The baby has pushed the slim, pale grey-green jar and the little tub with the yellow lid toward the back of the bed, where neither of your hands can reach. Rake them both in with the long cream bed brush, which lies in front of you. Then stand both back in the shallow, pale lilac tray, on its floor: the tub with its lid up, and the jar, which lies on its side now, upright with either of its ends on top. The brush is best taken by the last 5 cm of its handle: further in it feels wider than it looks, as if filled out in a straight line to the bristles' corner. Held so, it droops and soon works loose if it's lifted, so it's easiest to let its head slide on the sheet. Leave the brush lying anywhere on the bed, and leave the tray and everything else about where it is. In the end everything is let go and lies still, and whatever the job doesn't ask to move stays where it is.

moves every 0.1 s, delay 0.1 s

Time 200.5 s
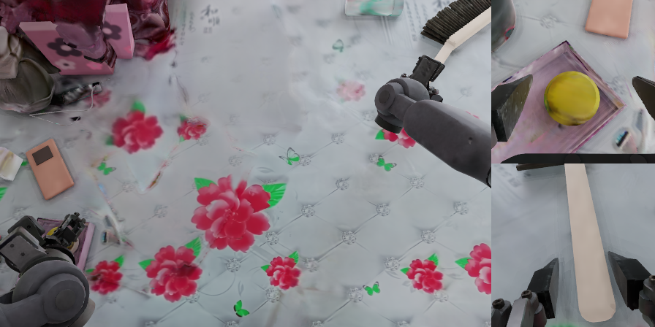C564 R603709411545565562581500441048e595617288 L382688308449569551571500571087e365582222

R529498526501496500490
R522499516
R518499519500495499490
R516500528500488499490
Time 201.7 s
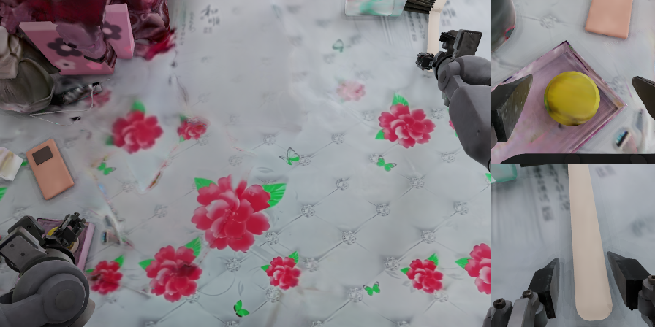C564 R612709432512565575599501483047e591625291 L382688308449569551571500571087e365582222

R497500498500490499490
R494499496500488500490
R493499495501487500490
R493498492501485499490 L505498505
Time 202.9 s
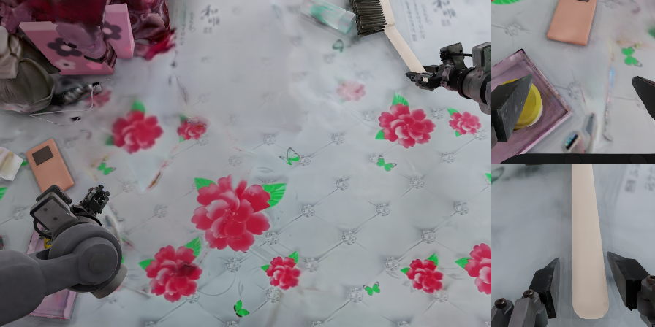C564 R598709418466564569590500544047e598624286 L396684323450569553572499570087e372579245

R485500484500487500490e498498502 L518499524501502502500
R483499485500487500490e497498502 L518500524502502501500
R484501485500488499490 L518500524502503501500
R480499487500488500490 L518500523
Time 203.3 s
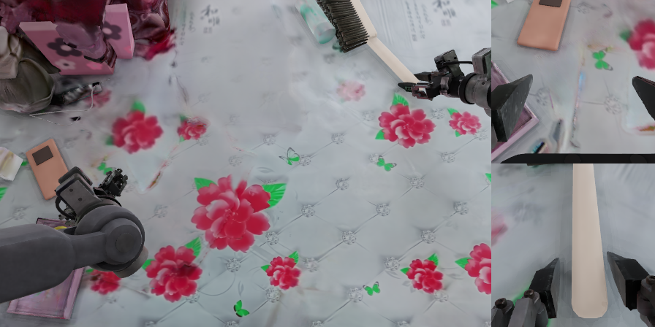C564 R591709411454564561580500560046e598623286 L404683333450566556574499567087e379577257

R478499486500488500490 L519500524501502501500
R476499488500489499490 L518499525502503502500e512507523
R474500487500489500490 L518500524502503501500e511509521
R470499488500489500490 L519501524501502501500
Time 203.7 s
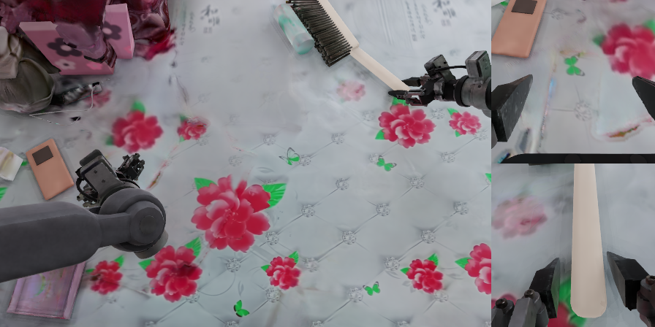C564 R581709406445564553569500572046e597622287 L411683343451564559577499564087e385577267

R469500488500490500490 L519499524502502501500
R466498488500490500490 L518499524502502501500
R465499487500490501490 L517500524501502501500
R464499486500492501490 L517499524501503501500e511509516
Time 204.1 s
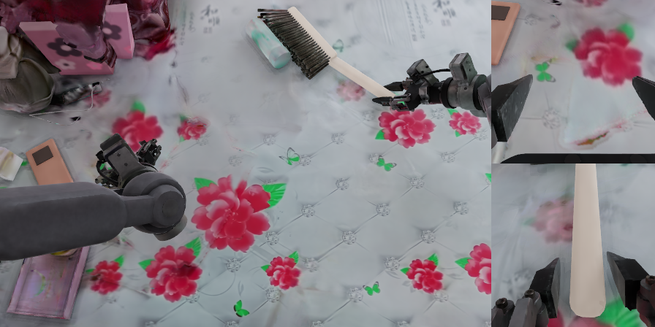C564 R569709401438564545558500581046e596619288 L419683352452562562579499562087e391579274

R464500485500493500490 L516499523502502501500e510510515
R475498489500495500490 L510500514
R476498488500496500490 L511500514501501501500
R472499486500497500490 L512500517501502501500
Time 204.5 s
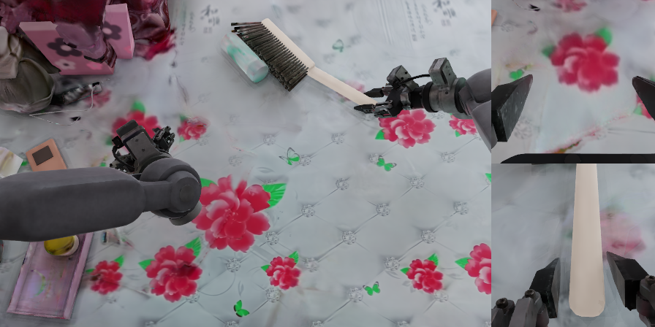C564 R558709396435565541553499585046e596614288 L425683360453561564580499560087e396581279

R472498485500496501490 L512500515
R472499483 L510500514501501501500
R472499481 L511499515
R469498478499498500490 L512499516501502501500e506508509
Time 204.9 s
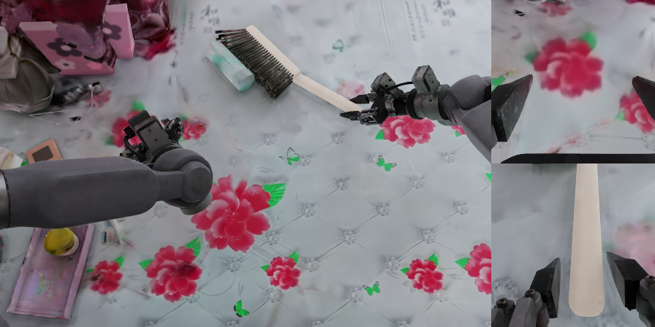C564 R547709390434564539551499586045e597608286 L430683366454559566581499558087e400583283

R468498476 L511499516e505509508
R470499476 L511501514501501501500
R469499474 L511500515501502501500
R480499482 L507500510
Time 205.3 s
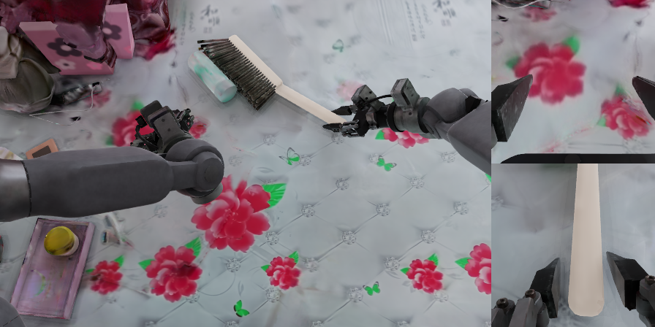C564 R535709382434565538550500587045e598601284 L435683372455558568583499556087e404585287

R481499481500501501490 L506499511
R479499478 L510499513501501501500
R472499471499501501490 L512499516
R479499479 L507500510501501501500
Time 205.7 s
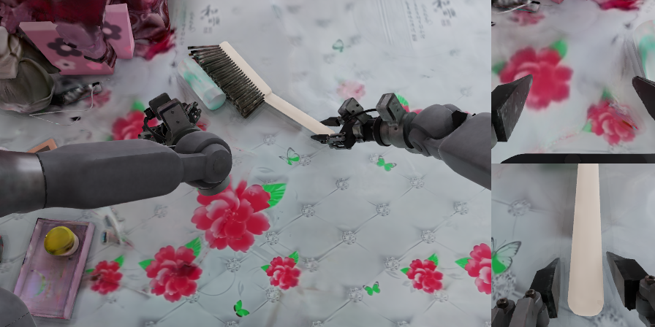C564 R527709374434564540551500586045e599597282 L438683377455557569584499555087e407586289

R481499479500502500490 L507499511501501500500
R480499476500504499490 L509500513501502501500
R474499468499502500490 L511499515
R481499477 L507500510
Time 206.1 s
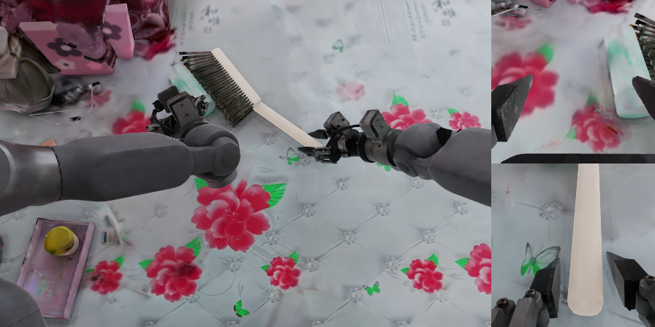C564 R519709365437565542555499583045e600593281 L442682382456556571585499553087e411587291

R492500489 L510499514501502500500
L514500519501502501500
L511500514
R506500504500502500490 L509499512501501501500e505509505
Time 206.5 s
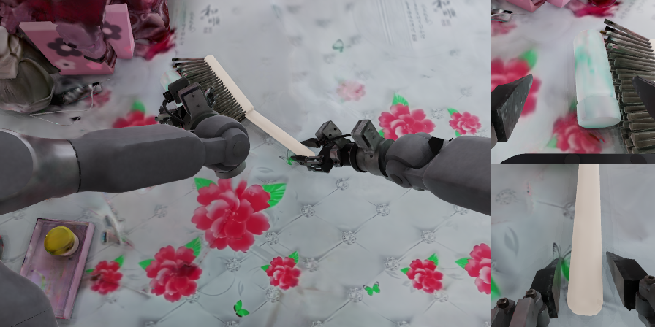C564 R517709362436565542554500584045e600592280 L447682387457554572586499551087e415590294

R510500506500504500490 L508500513e503510505
R511500507500504500490 L509501512501501500500
R509499505 L507499511
R505499503 L503499506
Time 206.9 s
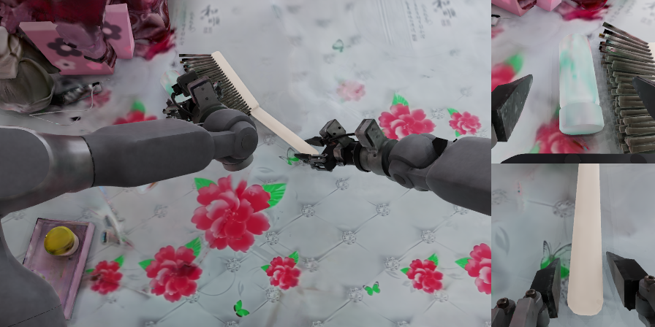C564 R520709364437565544557500582045e601592280 L450682392458553573586499550087e417592296

R506500504500502500490 L501499502
R507500505500503500490
R509500505501503500490
R508499505501503500490
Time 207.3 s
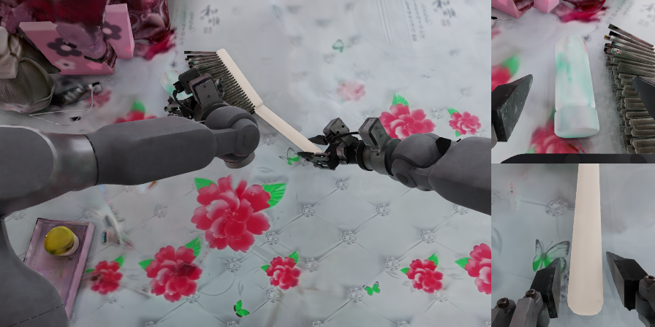C564 R522709365439564546560500580045e601592279 L451682393458553574586499550087e418592296

R507499504
R506499504500502500490
R504500503
R502500502
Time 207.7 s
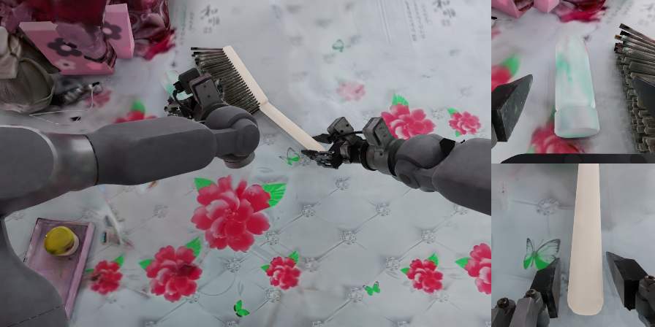C564 R524709366440564547561500579045e602592278 L451682392458553573587499550087e418593296

R502500502
R501500502
R501500501
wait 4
R501500500500500500540 L497509504499499500500
R501500500500500500540 L494518508499498500500
R501494499500500500539 L491527512498496499500
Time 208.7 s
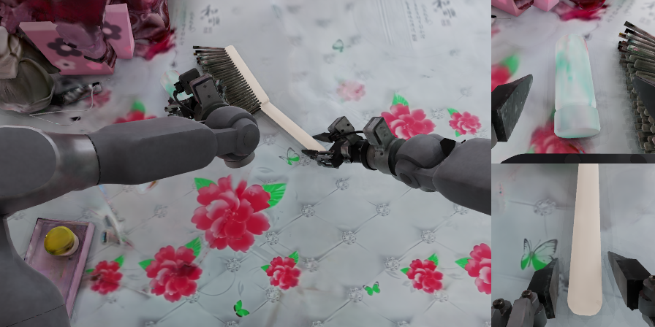C564 R524709366440564548562500579067e603592278 L450685394457554573586500551087e419595297

R502489498500500500521 L489531514497494498500
R501488498500500500507 L489526513498495499500
R502482496 L491523512499496499500e502525505
R503477494 L493523510499497499500e500526504
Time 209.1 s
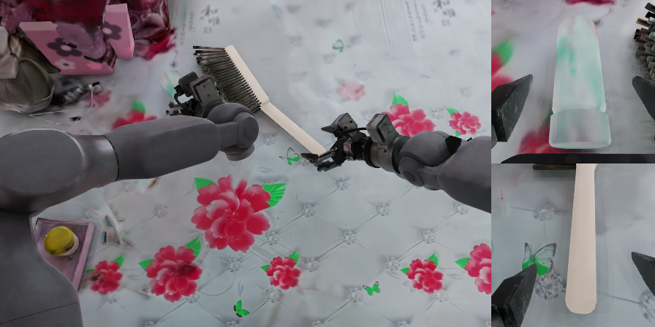C564 R526704366440565548562500578088e604589276 L447696399454557568583500556087e421604300

R504475496 L493522508
R502485497 L495512505
R501488497 L497508504
R501489496 L498508504
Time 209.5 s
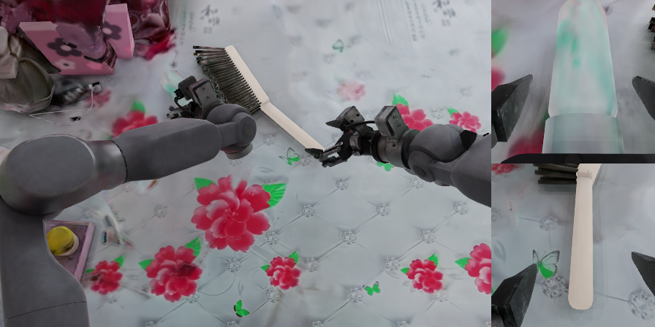C564 R527697365440564548562499578088e606585271 L445703401453558567582500557087e422610301

R501488497 L497509504
R501490497 L497507503
R501492497 L497506503
R500492497 L497505503e498510500
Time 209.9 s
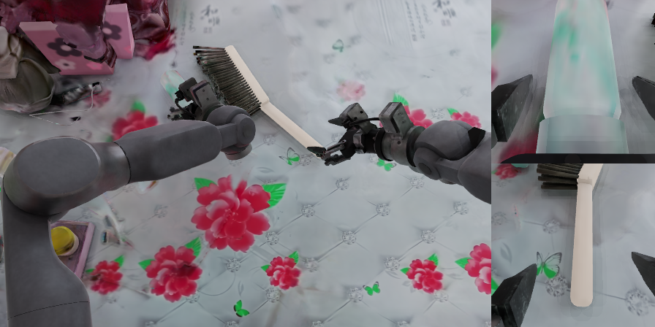C564 R528693364440564548562499578088e607583269 L444706402453558567582500557087e422613301

R500493497 L498505503e498510500
R500493497 L497507501
R500495498 L497504502
R500497498 L498501502
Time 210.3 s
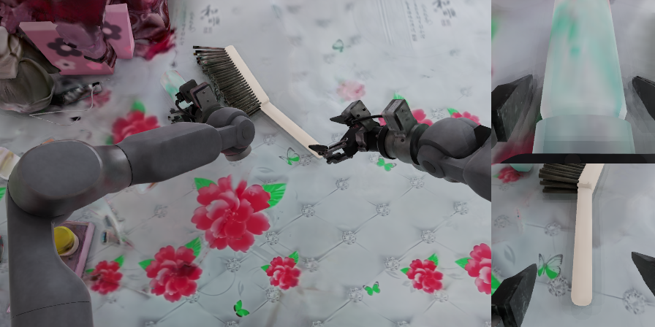C564 R528690364440564548562499578088e608582268 L444708402453558567582500557087e422615301

R499500498 L499499502
R499501498
R499501498
R499501498
R499501498
hold
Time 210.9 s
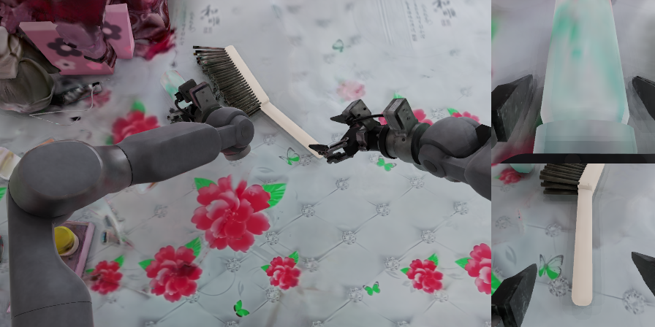C564 R528690364440564548562500578088e608582267 L443708403453558567582500557087e422615301

hold
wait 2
L500500500500499500460
L500500500500499500460
L499501499500500500460
